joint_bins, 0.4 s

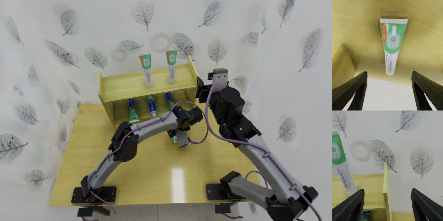R joints 30 55 65 -11 20 4, 318 -193 445, 99 17 -3, 17 -98 -6, 59. L joints -60 137 125 -71 -24 98, 302 -82 93, 39 11 -91, -38 92 -5, 59. Camera -183 -42 959, 57 1 -82, -2 -100 -2

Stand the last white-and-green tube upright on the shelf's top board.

128 128 128 128 128 128 171 128 130 130 129 127 133 170
